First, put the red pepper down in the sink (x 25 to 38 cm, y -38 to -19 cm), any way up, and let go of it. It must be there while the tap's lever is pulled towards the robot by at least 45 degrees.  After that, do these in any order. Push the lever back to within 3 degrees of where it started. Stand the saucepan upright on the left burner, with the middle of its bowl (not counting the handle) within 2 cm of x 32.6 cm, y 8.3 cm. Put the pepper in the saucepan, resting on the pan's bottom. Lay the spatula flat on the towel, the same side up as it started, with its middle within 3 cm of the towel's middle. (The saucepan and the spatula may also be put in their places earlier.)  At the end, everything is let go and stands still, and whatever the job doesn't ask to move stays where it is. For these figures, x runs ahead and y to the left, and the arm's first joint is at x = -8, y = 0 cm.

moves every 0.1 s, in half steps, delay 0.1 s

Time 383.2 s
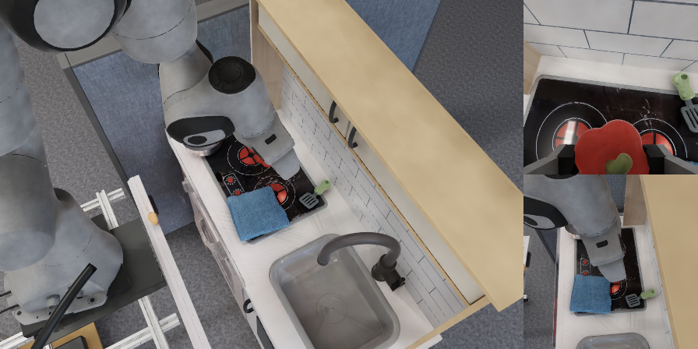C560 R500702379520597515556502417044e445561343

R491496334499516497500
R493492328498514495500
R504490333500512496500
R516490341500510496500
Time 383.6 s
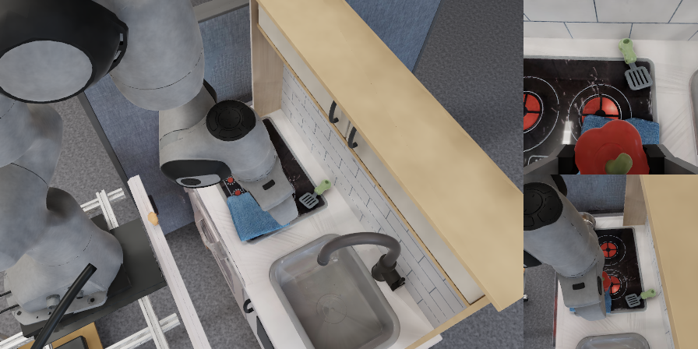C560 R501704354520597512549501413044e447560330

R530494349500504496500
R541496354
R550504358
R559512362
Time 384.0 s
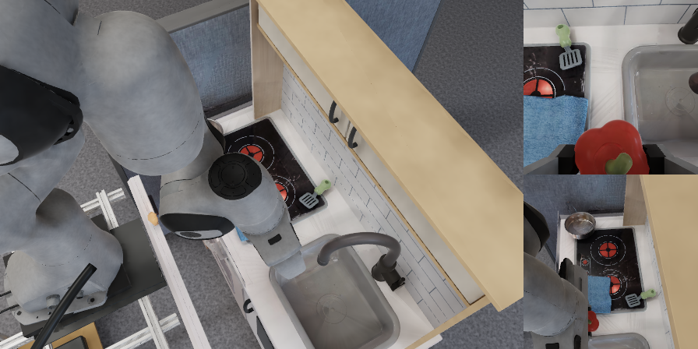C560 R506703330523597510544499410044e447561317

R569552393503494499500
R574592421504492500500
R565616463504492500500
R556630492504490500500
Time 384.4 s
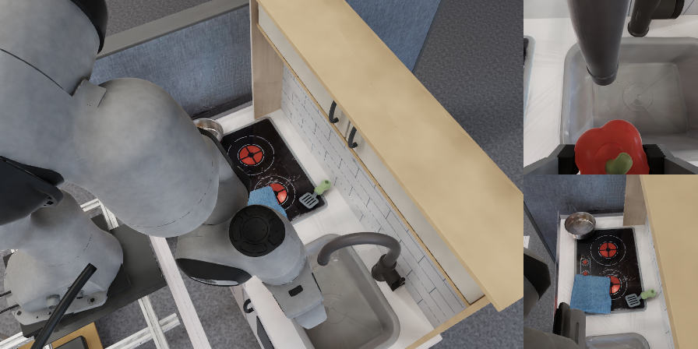C560 R514709314522597510543499410044e453567307

R541616507503492497500
R531598509502492496500
R522570505502494496500
R518546499500494496500
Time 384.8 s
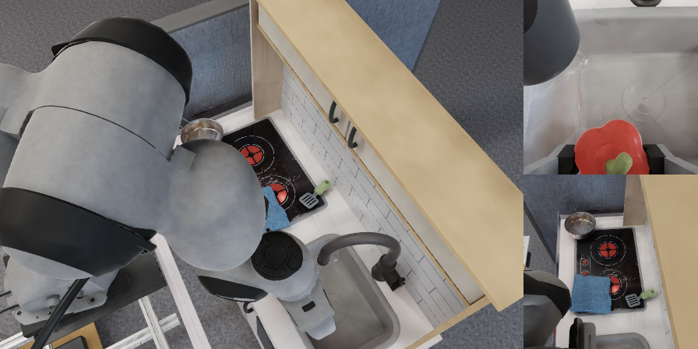C560 R518724315521597512545502411044e466578303

R514532498501494494500
R512524497499494493500
R512516499499496493500
R511512500498496495500
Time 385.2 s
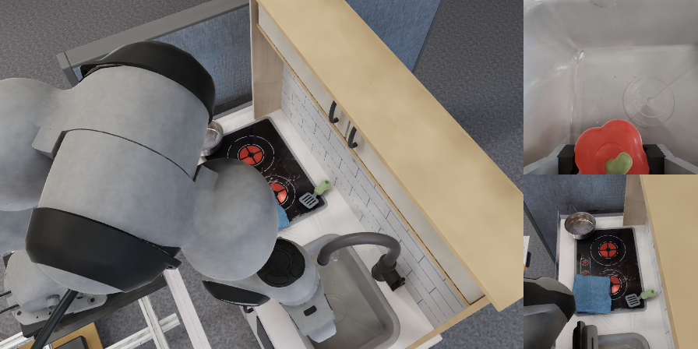C560 R518728315521597512545502411044e469582302

R511506500498496495500
R511504500498496495500
R509502500498496495524
R509502500500496496524
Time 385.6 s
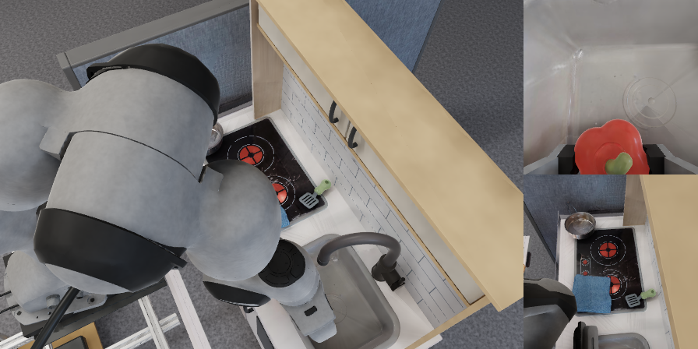C560 R519729315521597512545501411051e470583302

R506504501500496496516
R504504500
hold
hold
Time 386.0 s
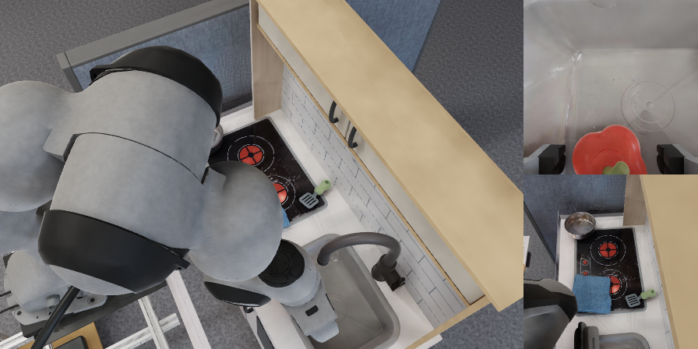C560 R520729315523597512547500412066e471584302

hold
hold
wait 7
R495470496
R491442491
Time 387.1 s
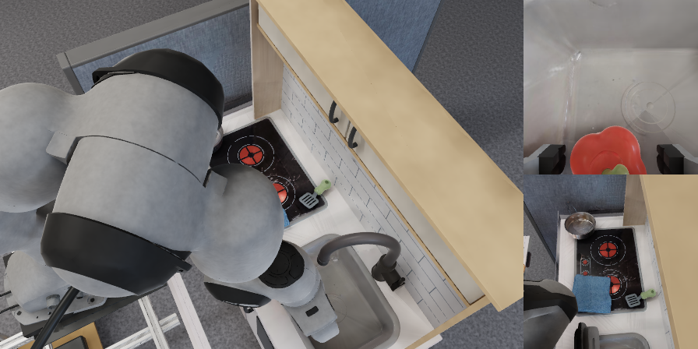C560 R520729315523597512547500412066e470583301

R492408483500494496500
R487380479498488495500
R492380468495470487500
R499390458490452478500
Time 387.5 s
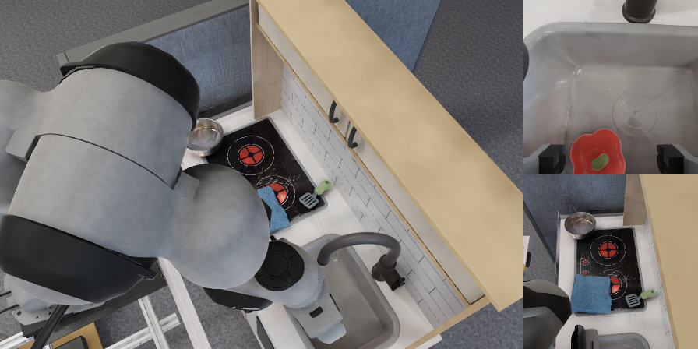C560 R523717312528595514552497415066e462578297

R505416454488442473500
R511438457488436468500
R520458465489434467500
R532466473489434465500
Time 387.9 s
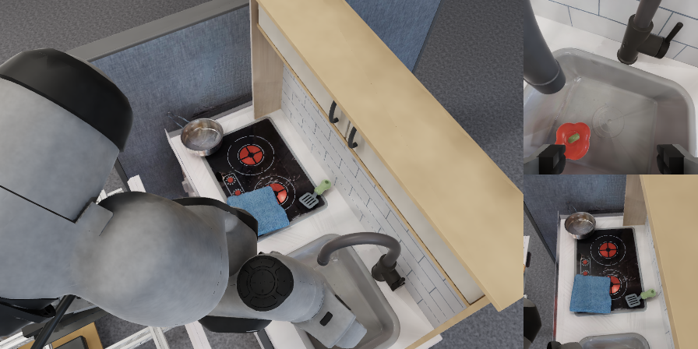C560 R525705305539590519574481435066e450573288

R548478486489436460500
R560486494488436458500
R568496508487438455500
R575504518486438452500
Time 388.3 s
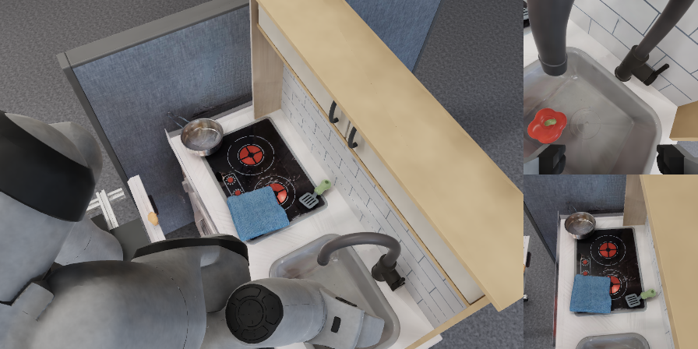C560 R531701301550583526584460464066e445578277

R579510529485442450500
R581518534483442449500
R582524536481444448500
R585528540481444450500
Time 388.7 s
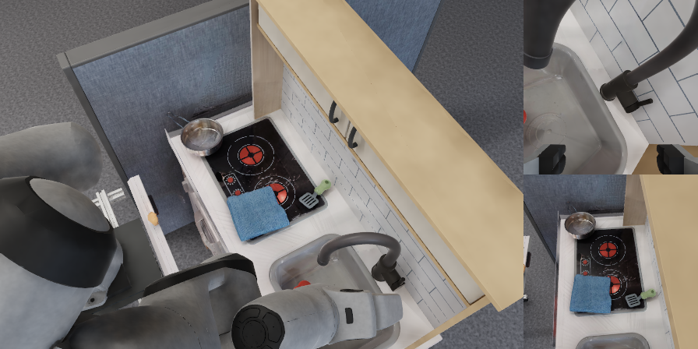C560 R541700305561571535577437493066e448589270

R577526534485454456500e534610452
R568524528486462463500e517606451
R549518517493478475500
R532512512498488486500
